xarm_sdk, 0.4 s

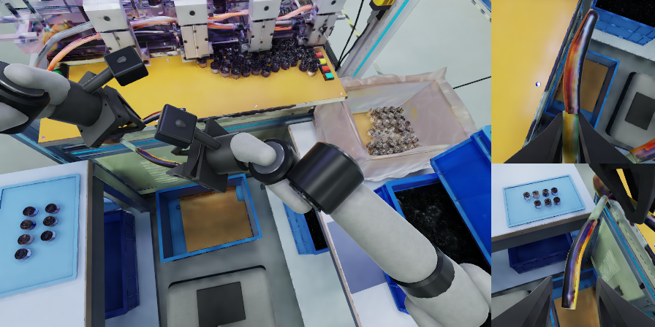R 432 22 285, 21 80 -57, 97 -25 1, 36. L 520 87 283, 21 -46 -86, -91 -41 0, 12. Camera 268 -40 652, 37 -14 -92, -16 -98 9
right.set_servo_cartesian([432.1, 21.7, 284.9, 179.1, -55.6, 76.1])
right.set_gripper_position(344)
left.set_servo_cartesian([520.0, 87.1, 283.3, -179.8, -30.3, -65.6])
left.set_gripper_position(112)

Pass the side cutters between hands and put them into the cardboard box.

right.set_servo_cartesian([431.5, 21.4, 283.3, 179.5, -55.5, 75.8])
right.set_gripper_position(324)
left.set_servo_cartesian([520.0, 87.1, 283.3, -179.9, -30.2, -65.5])
left.set_gripper_position(0)
